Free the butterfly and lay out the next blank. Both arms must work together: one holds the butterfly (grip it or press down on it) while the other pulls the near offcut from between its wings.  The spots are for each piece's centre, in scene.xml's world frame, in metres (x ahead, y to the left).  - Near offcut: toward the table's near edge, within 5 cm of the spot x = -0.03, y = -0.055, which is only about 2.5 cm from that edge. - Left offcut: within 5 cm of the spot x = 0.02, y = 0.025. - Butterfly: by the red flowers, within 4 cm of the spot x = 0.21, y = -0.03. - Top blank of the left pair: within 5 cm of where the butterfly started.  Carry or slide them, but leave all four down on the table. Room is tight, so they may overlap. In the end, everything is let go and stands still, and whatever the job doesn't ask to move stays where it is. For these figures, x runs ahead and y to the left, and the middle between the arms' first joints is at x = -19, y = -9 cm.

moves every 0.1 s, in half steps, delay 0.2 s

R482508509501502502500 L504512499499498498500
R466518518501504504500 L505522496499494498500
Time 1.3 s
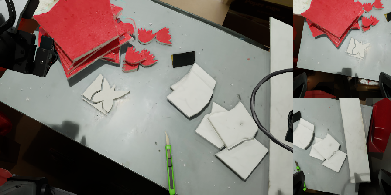C569 R581620286515588546596499472098 L450621322514589543596499472098

R440530529500514508500 L509538493494480493500
R427530537501526510500 L513540494494466487500
R415532544502540514500 L517546493493450481500
R413536551503552518500 L517552495490438478500
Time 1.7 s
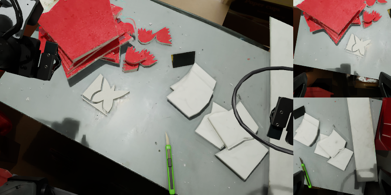C569 R571626289510591541596502473098 L451628320513592538597496478098

R405550560498562521488 L518560497485428475484
R396564568494568524488 L518566497484422473484
R386574575493572527481 L518574497481414470476
R382576574493576529487 L520578497479412469484
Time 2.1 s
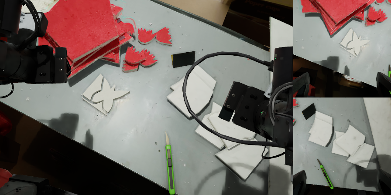C569 R552634297508593535589509456087 L454639318511595531599486508083

R378578575493578529480 L520578497479408469475
R373574579494578531486 L524582497478408467483
R370568584496576530480 L527586499476408465475
R365566583496574532487 L529588500473408464483
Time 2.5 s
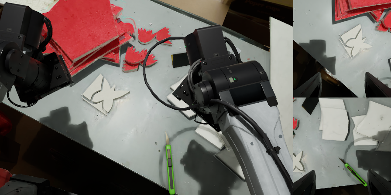C569 R531650307505597522571512430062 L455654315511597522584479550052

R368570576495570533491 L532588502471412464489
R367576568491566534500 L529588500471414464500
R375578560490556530500 L527582501474426468500
R384578553491548527500 L525576501477436471500
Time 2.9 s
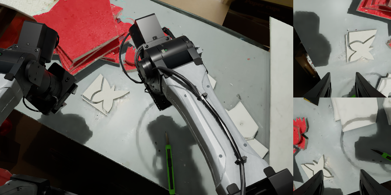C569 R510664319500599517544515411047 L458669314516598513553480583033

R402576542490534517500 L520568505484456480500
R415574536490522509500 L516562504490472486500
R439568525490514503500 L513552503493484490500
R460564511490508501500 L511544501496490493500
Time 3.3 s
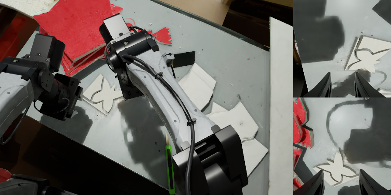C569 R494678327495599514526515405047 L460681313521597509530485594033

R481542499492506500500 L511528501496494493500
R489520499494504500500 L508516498496496493500
R489506499 L507508496496496495500
R489504499 L506508492495498495500
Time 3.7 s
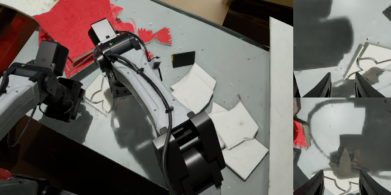C569 R490686329495599511523512404047 L460685314522597510527484595033

R493508496 L505508488493498496500
R494510493 L506508486493498496500
R494510493 L506508486493498496500
R493510491 L504508486491498496500
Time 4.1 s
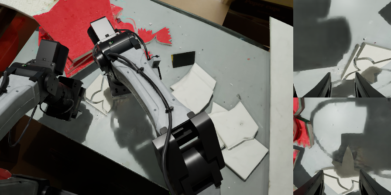C569 R490685330495599512523513404047 L461685315522597511527483595033

R493510491 L504508486491498496500
R493510491 L504508486491498496500
R493510491 L504508486493498496500
R493512491 L504506486493498496500
R497510490 L506506486493498496500
R501508489 L506506486493498496500
R501504489 L504506486493498496500
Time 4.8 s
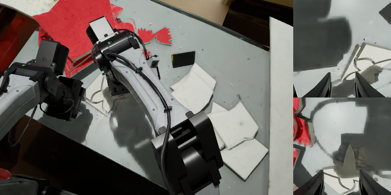C569 R489685330494599512523513404047 L461686315522597511527483595033

R504504491 L504506486493498496500
R504504491 L504506486493498496500
R504504491 L506506486493498496500
R504504491 L506506486493498496500
R504504491 L504506486493498496500
R504504491 L504506486493498496500
R504502491 L504506486493498496500
R502502493 L506506486493498496500
R502500493 L506506486493498496500
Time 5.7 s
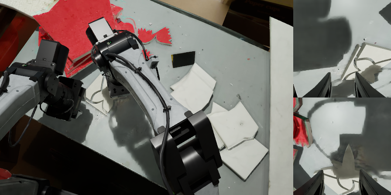C569 R489686330494599511523512403047 L461686315522597511527483595033

R503502495 L504506486493498496500
R503502495 L504506486493498496500
R503502495 L504506486493498496500
R503502495 L504506486493498496500
R503502495 L506506486493498496500
R503500495 L506506486493498496500
R503500495 L504506486493498496500
R501500496 L504506486493498496500
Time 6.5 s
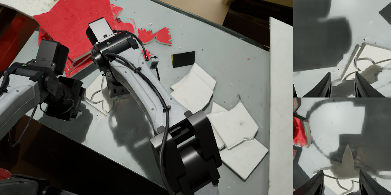C569 R489686330495599511523512403047 L461686315522597511527483595033

R501500496 L504506486493498496500
R501500496 L506506486493498496500
R500512494 L506506486493498496500
R499524490495500497500 L504506486493498496500
R499536490493500496500 L504506486493498496500
R499546490490500494500 L504506486493498496500
R500548492490500494500 L506506486493498496500
R499540496493500496500 L506506486493498496500
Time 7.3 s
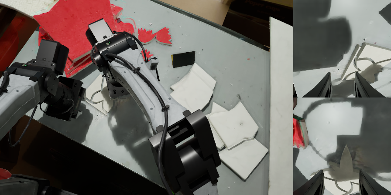C569 R489689329496600508523509403047 L461686315522597511527483595033

R499526498 L504506486493498496500
R498518501498498499500 L504506486493498496500
R498514501 L504506486493498496500
R498516501 L506506486493498496500
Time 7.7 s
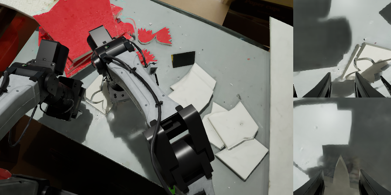C569 R489695328498600504523505403047 L461686315522597511527483595033

R498512499 L506506486493498496500
R498506501 L504506486493498496500
R498506501500498500462 L504506486493498496500
R498506501500498500462 L504506486493498496500
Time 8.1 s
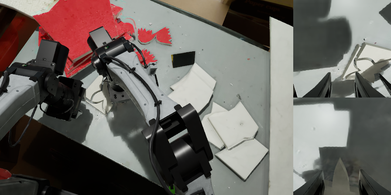C569 R489696328499600504523504403047 L461686315522597511527483595033

R498504501500498500482 L506506486493498496500
R498502501500498500492 L506506486493498496500
R498502499500490500492 L504506486493498496500
R498502494500482500492 L504506486493498496500
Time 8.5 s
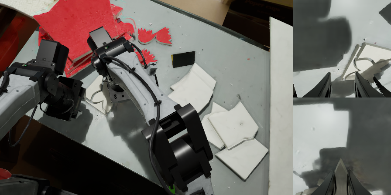C569 R489697328499600503523504403017 L461686315522597511527483595033

R497502490501466498490 L504506486493498496500
R498502484501452496490 L506506486493498496500
R498502480501446496490 L506506486493498496500
R501502475500444494490 L504506486493498496500
R505502474500452494490 L504506486493498496500
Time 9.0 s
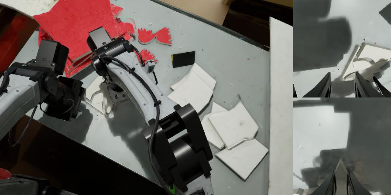C569 R488697328498600504536505407017 L461686315522597511527483595033

R506502476498462494490 L504506486493498496500
R507502479498474494490 L506506486493498496500
R507502481498482494490 L506506486493498496500
R510502483498486494490 L504506486493498496500
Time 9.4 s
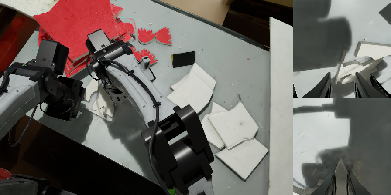C569 R487697327497600504551505414017 L461686315522597511527483595033

R510502483498488494490 L504506486493498496500
R510502483498488494490 L504506486493498496500
R510502483498490494490 L506506486493498496500
R510502483498490494490 L504506486493498496500
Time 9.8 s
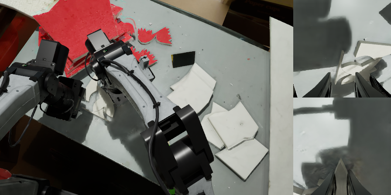C569 R487697327497600504552505415017 L461686315522597511527483595033

R510502483498490494490 L504506486493498496500
R510502483498490494490 L504506486493498496500
R510502483498490494490 L506506486493498496500
R510502483498492494490 L506506486493498496500
R510502483498492494490 L504506486493498496500
R510502485498492494490 L503506487493498496500
R508502485498494494490 L504506486493498496500
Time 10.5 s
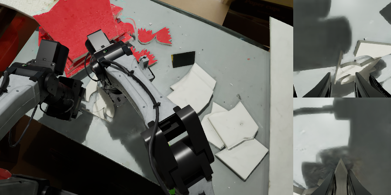C569 R487697327497600505554505416017 L461685315523597511526483595033

R508502485498494494490 L503506487493498498500
R509502487496494495490 L503508487493498498500
R509502487496494495490 L503506487493498498500
R508502485496494495490 L503508487493498498500
R508502485496494495490 L503506489493498498500
R509502487496496495490 L503506489493498498500
R509502487498496494490 L503506489493498498500
R509502487498496494490 L503506489493498498500
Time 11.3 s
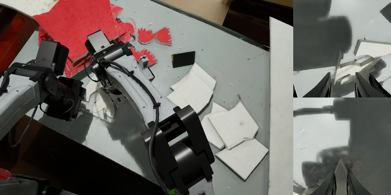C569 R487697326497600505554505416017 L461686315523597510526484595033

R504500493499498498490 L504518491489512499500
R500500500500500500490 L504530493485526500500
L505536496484526500500
L503528503487520499500
L503514512491512498500
L504510513493508498500
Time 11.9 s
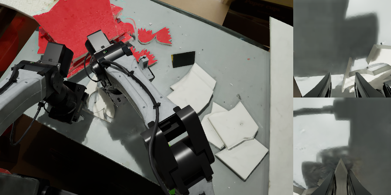C569 R487697326497600505554505416017 L461693312522597498534495594033

L502508514493504498500
L501506512496504499500
L501500512
L501496512
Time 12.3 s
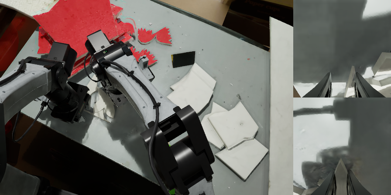C569 R487697326497600505554505416017 L461696312522597492535500594033

L500494515
L499494519504504501500
L499494519
L499494517
L498494515
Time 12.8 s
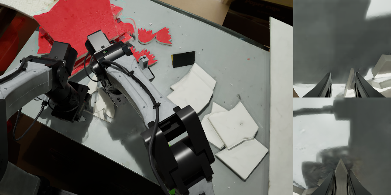C569 R487697326497600505554505416017 L462696313522597492535500594033

L499494517
L497494513
L497494511
L496494509
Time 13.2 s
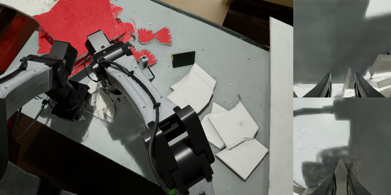C569 R487697326497600505554505416017 L462696313522597492536499593033

L496494509
L496494509
L496496509
L496496509
L496496507
L497496505
L497496505
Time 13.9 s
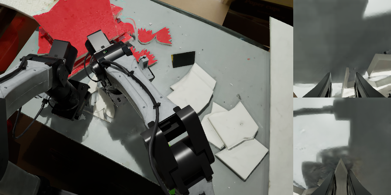C569 R487697326497600505554505416017 L462696314522597493537498593033

L497498505
L497498505
L497498505
L497496505
L497496505
L497498505
L497498503
L497498503
L497498503
L497498503
L496500501
L496500501
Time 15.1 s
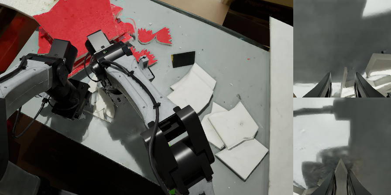C569 R487697326497600505555505416017 L462695315522597494537498593033

L496500499
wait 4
L497502497498500501467
L499504496498500501467
L499504496498500501488
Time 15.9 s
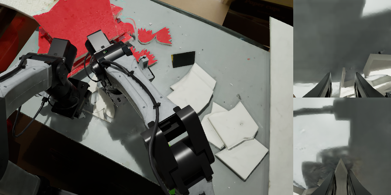C569 R487697326497600505555505416017 L462695315522597494537497593012

hold
L498496492
L497490488
L491482474
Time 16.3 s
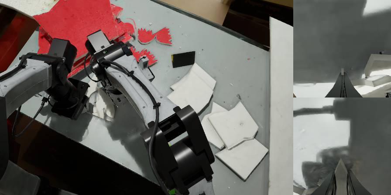C569 R487697326497600505554506416017 L462695315523597493537498593001

L484476457
L476466436
L471464417
L483470424494502502500
L495476439490504503500
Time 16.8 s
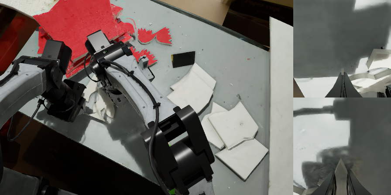C569 R487697326497600505554506416017 L459691311523597497536494593001

R500476500505500503490 L516482446490510501500
R500452500507500504490 L533482445492514500500
R505440503507500504490 L552480442498520499500
R509428510510498506490 L561482437499522498500
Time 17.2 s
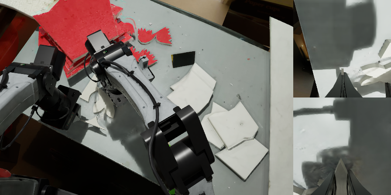C569 R487697326497600504555505416017 L460688306523597495540495592001

R536416523510496506490 L568490431498520499500
R558408538512494507490 L569498427494520500500
R585418551514494506490 L569504429494518500500
R607430564514494506490 L569508433496518499500
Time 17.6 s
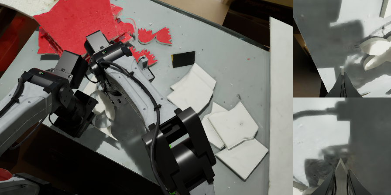C569 R489693325498600504558504419017 L472685299523597494555492583001

R613456564512490505490 L568512440498516499500
R610476559509486504490 L567518448499514498500
R593494551505486505490 L557526459500506500500
R580506548503488503490 L549536466
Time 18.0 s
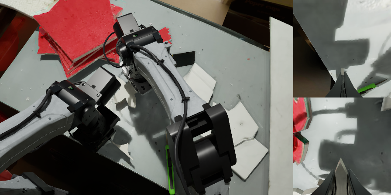C569 R507689334498600506560506420017 L484685290522597490566493575001

R552518539499490502490 L531538477498496501500
R530530533495494504490 L519538484498494501500
R514528521495496504490 L508528492500494500500
R509518510495498504490 L504518491
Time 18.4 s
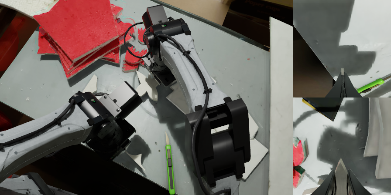C569 R517692339498600505564505423017 L491690287521597488568494573001

R508504508 L502512491
R508498512 L499512490
R508498514 L497512488
R508498514 L497512488
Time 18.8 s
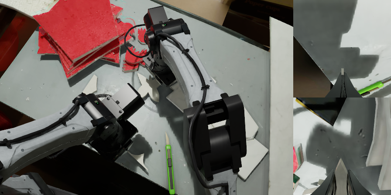C569 R517693339499600503565503424017 L492690287522597488567493574001

R508498514501504504490 L494512487
R508498514503504503490 L494512487
R508498514503504503490 L494512487
R506498515502504506490 L494512487
R506498515502504506490 L494512487
R506498515502504506490 L495508491
R508498514503504503490 L499502496
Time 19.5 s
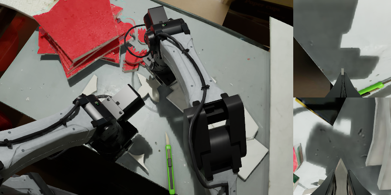C569 R517693338499600503565503424017 L491691286521597488567494574001

R508498514503504503490
R508498514503504503490
R506498515502504506490
R506498515502504506490
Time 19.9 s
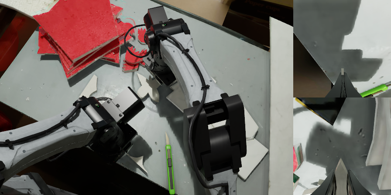C569 R517693339498600503565503424017 L491692285521597488567495574001

R510504520502506506490 L502506499499500502500
R515510525502506506490 L502512501497498505500
R515518523499506504490 L502518501496498507500
R511522518499506504490 L501520502494498508500
R508518514 L503512503495500505500
R505512511 L506506507
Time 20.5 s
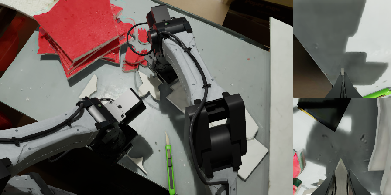C569 R518695340497600503564504423017 L491694285518597486566499575001

R506508513501502504524 L508500508498500501522
R506506513501502502524 L508498508500500500522
R502490506501502502517 L508482508501500498515
R498474501500500500500 L509464510506500492500
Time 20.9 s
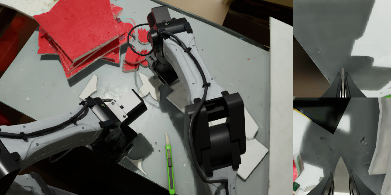C569 R518696340497600502564504423039 L490696284516597484566501575021

R499440498504500501500 L504448515511510495500
R501406504509500502500 L500432521518520497500
R505396503511502503500 L478426539533542505500
R505386503514502504500 L457428555547562514500
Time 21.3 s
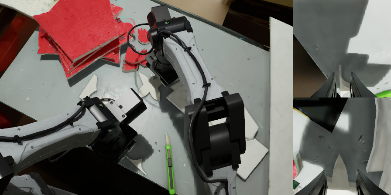C569 R519694339498600500564502423040 L491692286519598489568495573022

R520390476518502503500 L432436577562584520513
R531392454519502503500 L419444597572598526513
R545416429519500503531 L408458617581606529519
R547440437523500502531 L403474622586614534513
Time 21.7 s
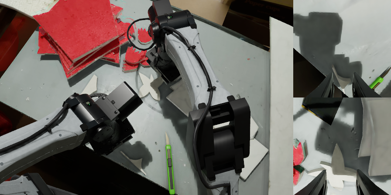C569 R520684333498600499564501423040 L486682296516598511588481544034

R547484452521500500540 L412490624589618536514
R547512468516502500529 L429490634592622533508
R534528495514502498516 L448496633580608526500
R524528512514502498500 L464498631571596518500
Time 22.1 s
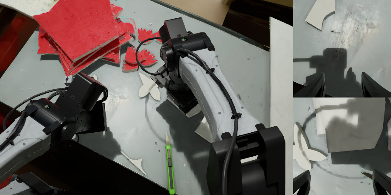C569 R527684315498600497565499424097 L466684312513591539599491489054

R514504529518502499500 L488504607553572510500
R512492534519502501500 L510510580538554504500
R511484532516502500500 L522496556529536498500
R512484528516504500500 L522484544524524495500
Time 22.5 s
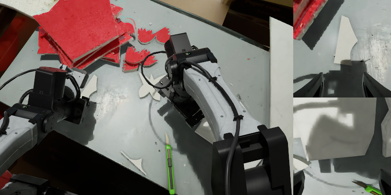C569 R528687314498600498565499424097 L459690322518586548593501462054

R513484525514504498500 L516476535521516494500
R513484523514504498500 L512478528515512494500
R513482523514504498500 L510482522513508494500
R513482523514504498500 L510484520511506495500
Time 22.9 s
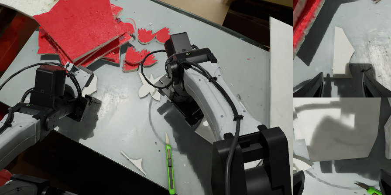C569 R528688315498600499565500424097 L461690325522583551589504455054

R513482523512504499500 L509486518511506495500
R513482523512504499500 L509486518509506495500
R513482523514504498500 L509486518509506493500
R513482523514504498500 L509486518509506495500
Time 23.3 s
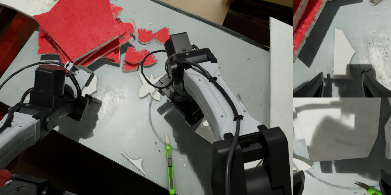C569 R528688315498600499565500424097 L461690325522583552589504455054

R513482523512504499500 L509486516509506495500
R513482523512504499500 L509486516509506495500
R513482523512504499500 L509486518509506495500
R513482523512504499500 L509486518509506495500
R513482523512504499500 L509486516509506495500
R512484522512504499500 L509486516509506495500
R507484519512502499500 L509486518509506495500
R502484514510500499500 L509486518509506493500
R499484511508500500500 L509486516509506495500
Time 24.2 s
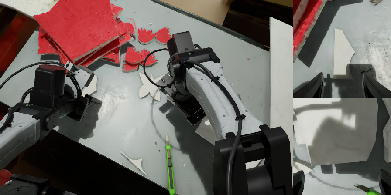C569 R530688317499600501564501423097 L461690325522583552589504455054

R500484508506500500500 L509486518509506495500
R500484506507500502500 L509486518509506495500
R498484507507500502500 L509486518509506495500
R498484507507500502500 L509486518509506495500
R500484506506500500500 L509486518509506493500
R499484504506500500500 L509488516509506493500
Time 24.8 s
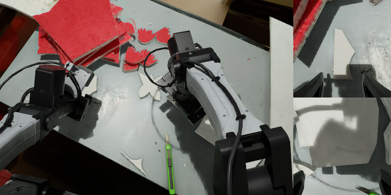C569 R530688317499600502564502423097 L461689325522582552589504455054

R499484504506500500500 L506490513507504496500
R499484504506500500500 L505490511505504496500
R499484504506500500500 L504492507
R499484504507500502500 L502492508
